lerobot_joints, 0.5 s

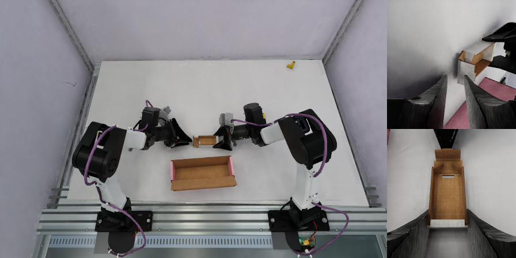R joints 22 114 46 27 -62 -37, 310 -30 18, 0 95 -31, 100 0 0, 45. L joints -17 104 40 17 37 -44, 313 83 21, 36 -74 -57, 3 -60 80, 22. Camera -167 21 946, 50 4 -87, 0 -100 -4
{"right_j1.pos": 22.1, "right_j2.pos": 113.6, "right_j3.pos": 46.5, "right_j4.pos": 27.1, "right_j5.pos": -62.1, "right_j6.pos": -36.7, "right_grip.pos": 52, "left_j1.pos": -17.0, "left_j2.pos": 103.6, "left_j3.pos": 40.4, "left_j4.pos": 17.1, "left_j5.pos": 36.6, "left_j6.pos": -44.3, "left_grip.pos": 25}

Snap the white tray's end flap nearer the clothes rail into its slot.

{"right_j1.pos": 22.1, "right_j2.pos": 113.6, "right_j3.pos": 46.5, "right_j4.pos": 27.1, "right_j5.pos": -62.1, "right_j6.pos": -36.7, "right_grip.pos": 45, "left_j1.pos": -18.2, "left_j2.pos": 103.3, "left_j3.pos": 40.8, "left_j4.pos": 18.8, "left_j5.pos": 37.0, "left_j6.pos": -45.6, "left_grip.pos": 28}
